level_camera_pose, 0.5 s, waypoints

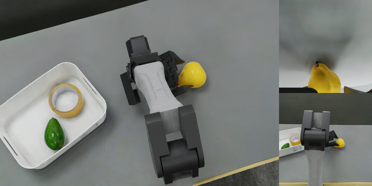R 134 985 403, 50 83 24, -30 -9 95, 74. Camera 1040, 0 94 33, 100 0 0
R533746351550583524470491595074

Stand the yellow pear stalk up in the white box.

R535751350550585519471496596074
